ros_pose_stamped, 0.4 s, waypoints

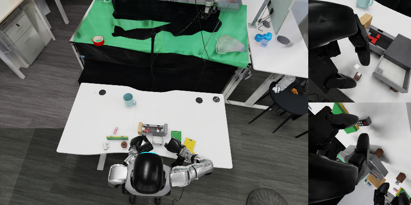R 249 -143 25, 39 -8 -92, 21 98 0, 22, tips -9 70 130, -8 102 129, -48 45 63. L 238 31 51, 0 -54 -84, -100 3 -2, 34, tips 5 -67 132, 5 -106 131, -40 -46 63. Camera -133 -16 1255, 51 1 -86, 5 -100 2
right_pose: {position: {x: 0.2490, y: -0.1427, z: 0.0255}, orientation: {x: 0.105, y: 0.973, z: -0.020, w: 0.203}}
right_gripper: {position: 0.0219}
right_thumb: {thumb_x: -0.0090, thumb_y: 0.0702, thumb_z: 0.1302}
right_index: {index_x: -0.0077, index_y: 0.1020, index_z: 0.1286}
right_middle: {middle_x: -0.0477, middle_y: 0.0454, middle_z: 0.0625}
left_pose: {position: {x: 0.2379, y: 0.0311, z: 0.0508}, orientation: {x: 0.667, y: -0.690, z: 0.202, w: 0.195}}
left_gripper: {position: 0.0341}
left_thumb: {thumb_x: 0.0048, thumb_y: -0.0671, thumb_z: 0.1318}
left_index: {index_x: 0.0054, index_y: -0.1058, index_z: 0.1307}
left_middle: {middle_x: -0.0400, middle_y: -0.0461, middle_z: 0.0630}

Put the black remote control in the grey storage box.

right_pose: {position: {x: 0.2485, y: -0.1443, z: 0.0106}, orientation: {x: 0.104, y: 0.973, z: -0.023, w: 0.203}}
right_gripper: {position: 0.0185}
right_thumb: {thumb_x: -0.0092, thumb_y: 0.0693, thumb_z: 0.1304}
right_index: {index_x: -0.0081, index_y: 0.1034, index_z: 0.1289}
left_pose: {position: {x: 0.2383, y: 0.0308, z: 0.0510}, orientation: {x: 0.667, y: -0.690, z: 0.202, w: 0.195}}
left_gripper: {position: 0.0400}
left_thumb: {thumb_x: 0.0049, thumb_y: -0.0676, thumb_z: 0.1317}
left_index: {index_x: 0.0056, index_y: -0.1050, index_z: 0.1305}
